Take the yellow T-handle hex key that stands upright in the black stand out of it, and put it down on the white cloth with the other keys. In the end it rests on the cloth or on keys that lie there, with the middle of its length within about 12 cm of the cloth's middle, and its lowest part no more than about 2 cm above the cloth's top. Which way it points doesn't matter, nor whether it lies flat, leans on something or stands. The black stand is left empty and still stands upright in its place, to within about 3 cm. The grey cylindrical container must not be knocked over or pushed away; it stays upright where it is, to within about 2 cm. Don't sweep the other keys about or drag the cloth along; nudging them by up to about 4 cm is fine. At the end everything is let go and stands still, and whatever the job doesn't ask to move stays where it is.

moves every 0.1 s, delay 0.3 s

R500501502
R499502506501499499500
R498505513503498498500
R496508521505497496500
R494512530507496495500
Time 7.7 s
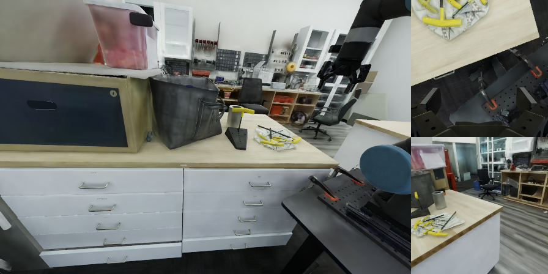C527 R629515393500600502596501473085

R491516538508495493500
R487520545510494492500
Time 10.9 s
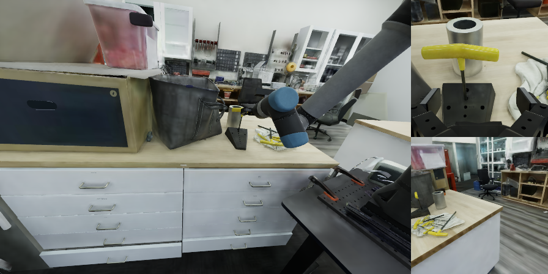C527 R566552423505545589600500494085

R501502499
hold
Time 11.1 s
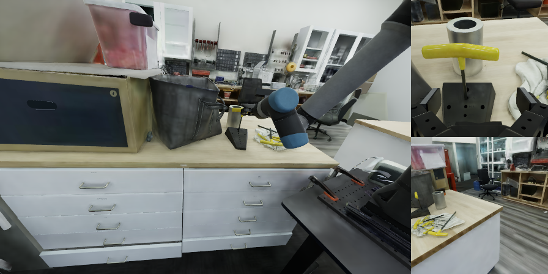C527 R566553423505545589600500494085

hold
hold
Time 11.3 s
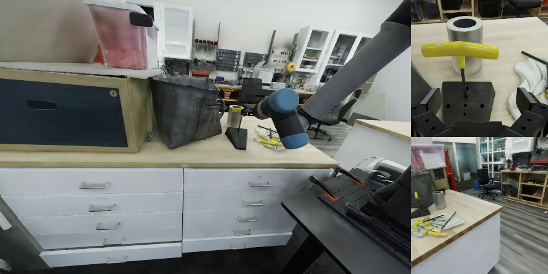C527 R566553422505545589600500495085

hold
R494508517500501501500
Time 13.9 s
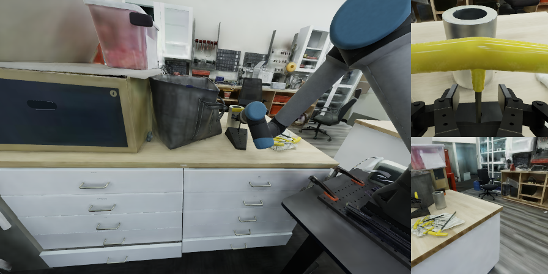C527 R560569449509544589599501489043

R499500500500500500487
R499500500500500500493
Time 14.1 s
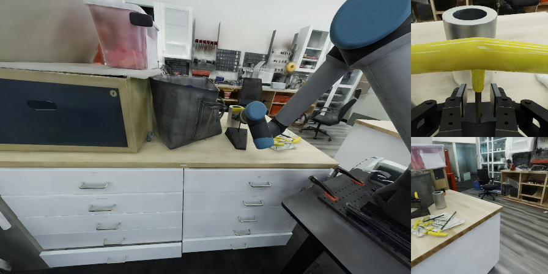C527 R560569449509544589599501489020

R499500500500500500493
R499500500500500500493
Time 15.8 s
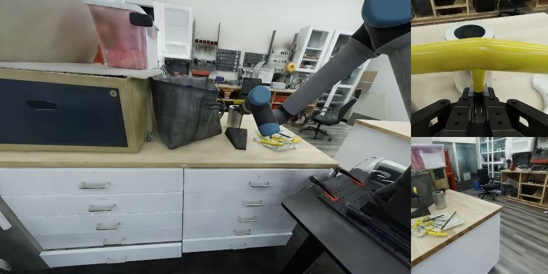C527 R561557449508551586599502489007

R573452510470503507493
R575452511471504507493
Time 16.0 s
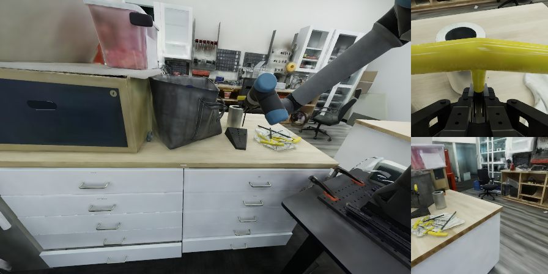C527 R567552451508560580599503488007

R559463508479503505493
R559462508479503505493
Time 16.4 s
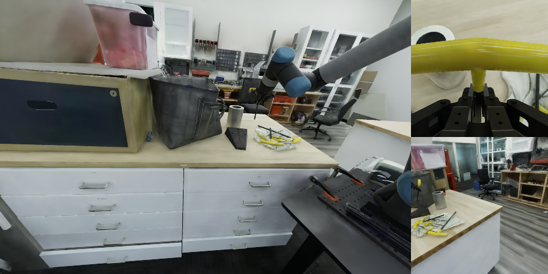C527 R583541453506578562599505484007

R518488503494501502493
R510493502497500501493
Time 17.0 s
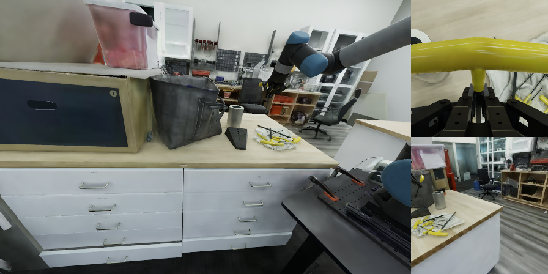C527 R595533455504587550598506481007

hold
hold
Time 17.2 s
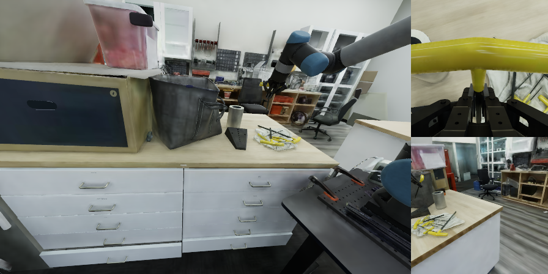C527 R595533455504587549598506482007

hold
hold
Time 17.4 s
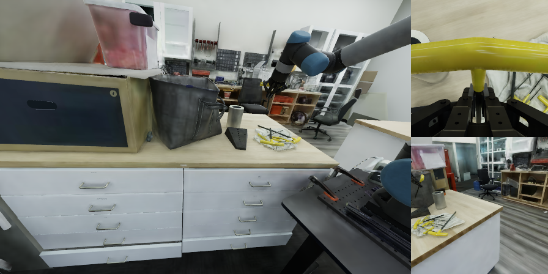C527 R595533455504587549598506482007

R501504502499501499493
R507513506495501499493
R515527513488501498493
R526544520480501497493
R537560525472502497493
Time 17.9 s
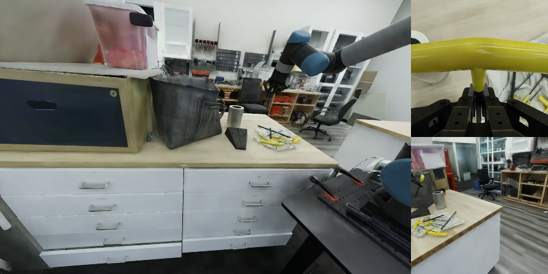C527 R596532455504587549598506481007

R548573527465502498493
R558583526459503499493
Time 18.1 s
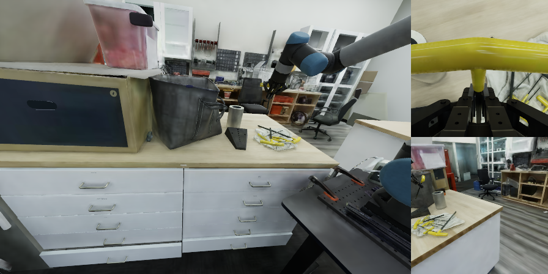C527 R597535456505589546598505481007

R566588522455504502493
R572589515453505506493
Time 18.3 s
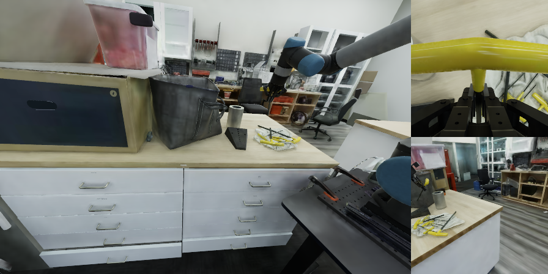C527 R601541459506593537598501480007

R574586508452507509493
R574579501453508512493
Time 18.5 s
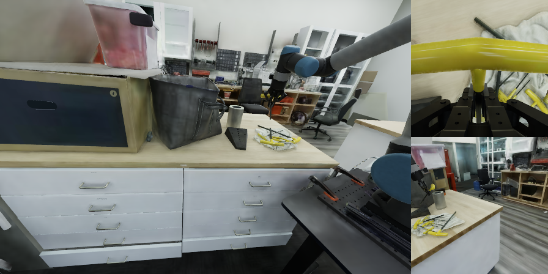C527 R607550463507597522598497479007

R570570495455509514493
R563560492459510515493
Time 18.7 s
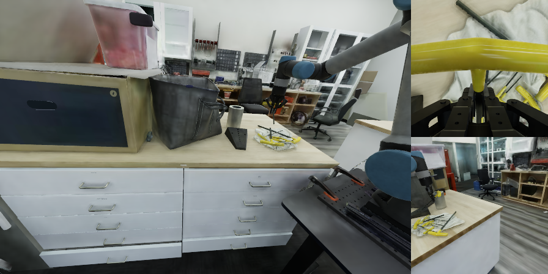C527 R616561465506600503597495478007

R555549490464510515493
R544538490471509514493
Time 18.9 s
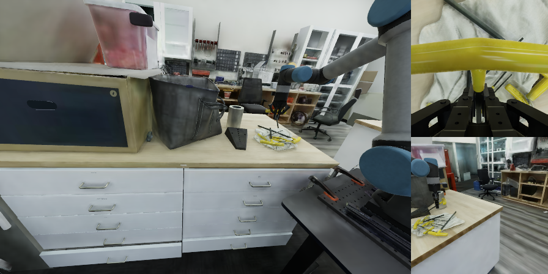C527 R625570466501599483597495476007

R532527491479507511493
R520518493486505508493
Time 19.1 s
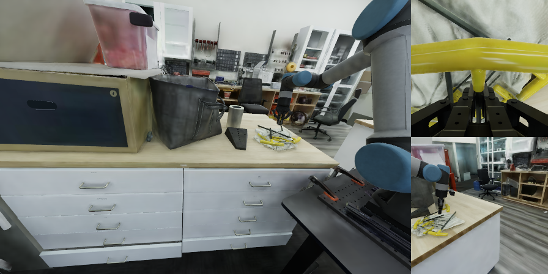C527 R633577465494594466596496473007

R512512495492503505493
R506508497495502502493
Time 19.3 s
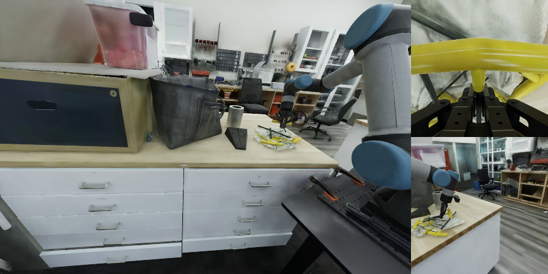C527 R638582464487588455595498469007

R503505498497501501493
R501504499
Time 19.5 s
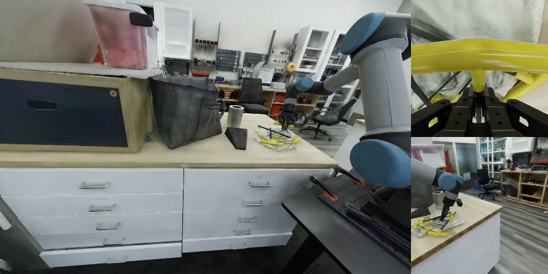C527 R641584463483585450594500467007

R500503499
R500503499
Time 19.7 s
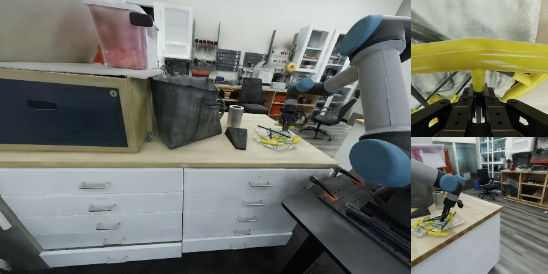C527 R642585463482584448594500466007

R500502499
hold
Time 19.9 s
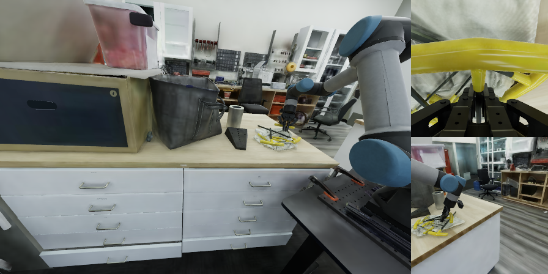C527 R642585463481583448594500466007

hold
hold
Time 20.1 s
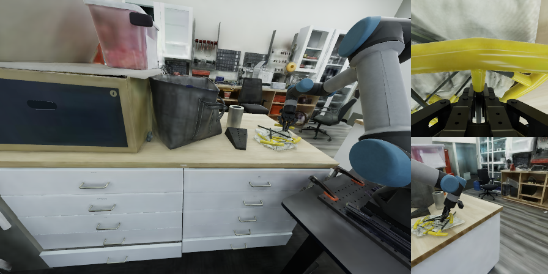C527 R642586463481583447594500466007

hold
hold
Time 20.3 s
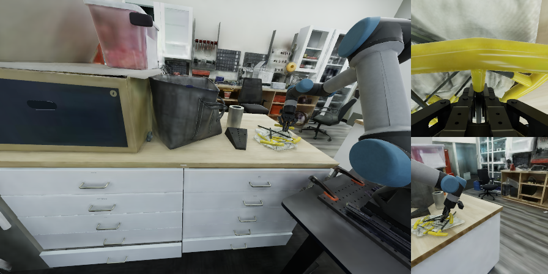C527 R643586463481583447594500466007

R500501500
R501501500
R501502499
R502503499
R502504498
R502504498
R502504498
R502505498
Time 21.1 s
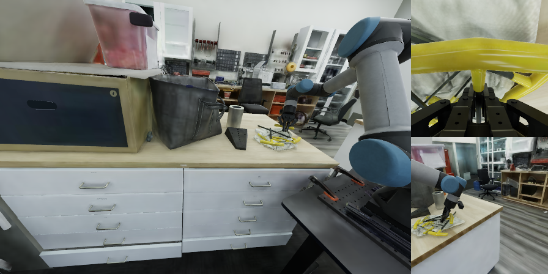C527 R643586463481583447594500466007

R502505498
R502505498
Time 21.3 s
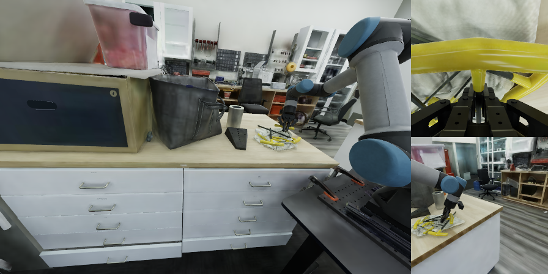C527 R643586463481583447594500466007

R502504498
R502504498
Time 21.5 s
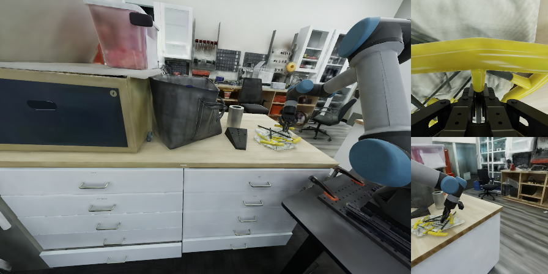C527 R643587463481583447594500466007

R502504498
R502504499
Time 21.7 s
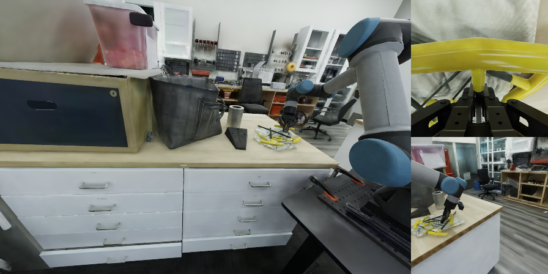C527 R643587462481583447594500466007

R502504499
R502504499
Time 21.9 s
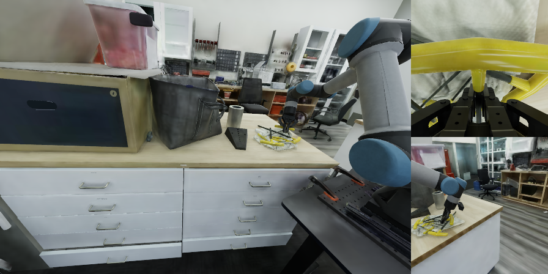C527 R644588462481583447594500466007

R502504498
R502504498
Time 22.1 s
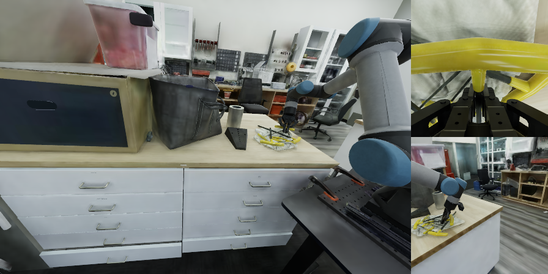C527 R644588462481583447594500466007

R502504498
R501504499
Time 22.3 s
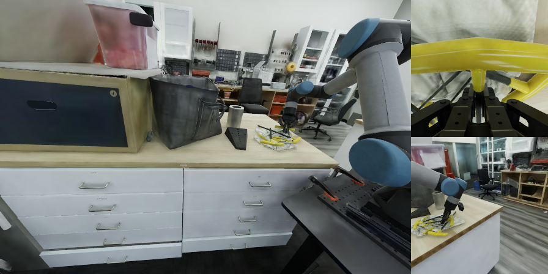C527 R644589462481583447594500466007

R501504499
R500505499
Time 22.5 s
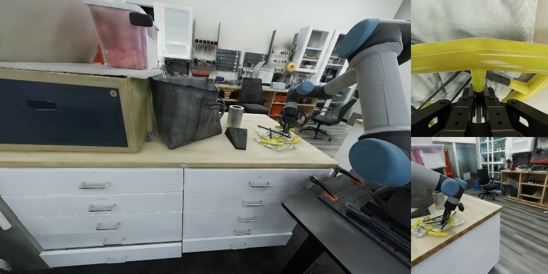C527 R644589462481583447594500466007

R500505499
R500505499
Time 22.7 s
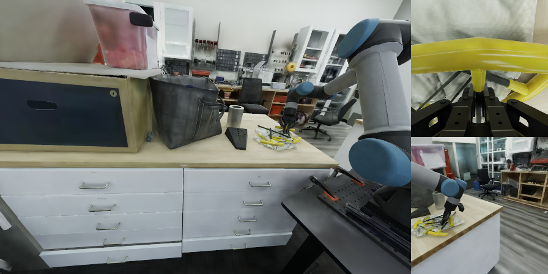C527 R644589462481583447594500466007

R500505499
R500504499
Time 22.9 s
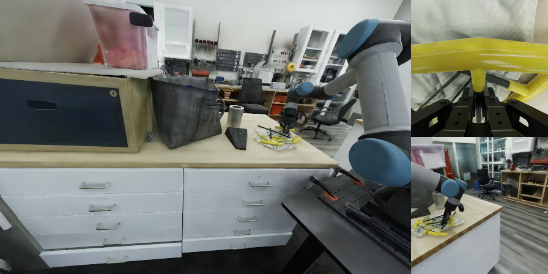C527 R645590462481583447594500466007

R500504499
R500504499
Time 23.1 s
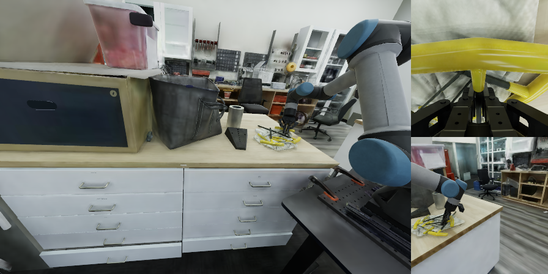C527 R645590462481583447594500466007

R500500500
hold
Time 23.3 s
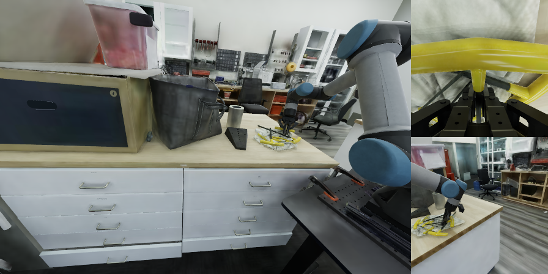C527 R645591462481583447594500466007

R500499500
R500498500
hold
R500498500500500500517
R500499500500500500517
R500499500500500500517
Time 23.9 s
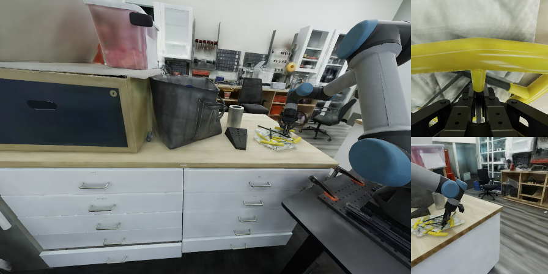C527 R644591462481583447594500466007

R500499500500500500517
R500499500500500500513
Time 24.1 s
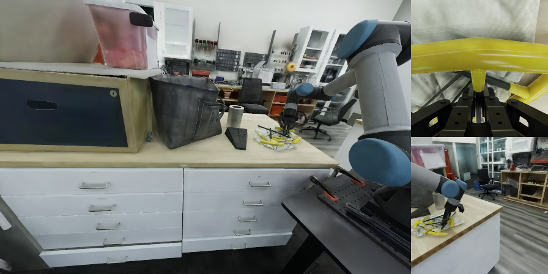C527 R644591462481583447594500466007

hold
hold
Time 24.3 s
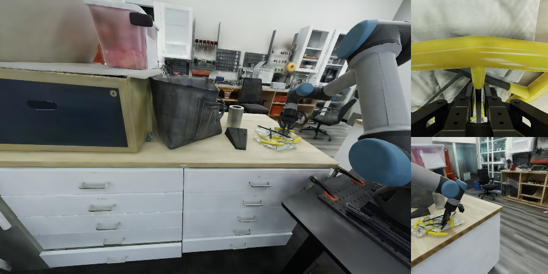C527 R644591462481583447594500466018

hold
hold
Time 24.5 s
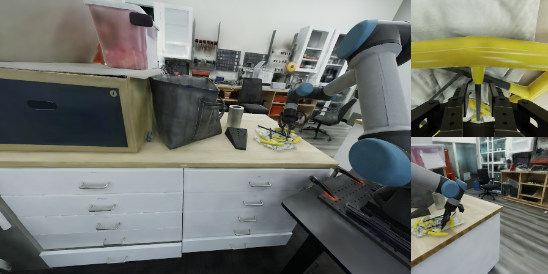C527 R644591462481583447594500466024

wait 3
R501489504
R502478507
R504460512
R505446516
R507432519501500500540
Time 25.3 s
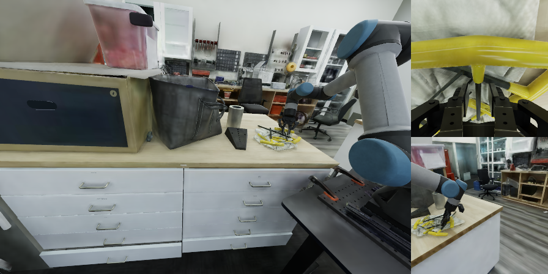C527 R645590462481583447594500466024

R508422522501500500540
R506437517500500500540
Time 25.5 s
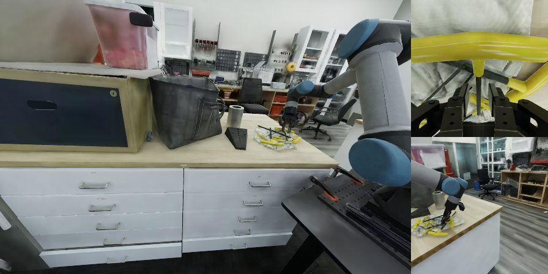C527 R645586463481583447594500466024

R504455512500500500540
R503473507500500500540
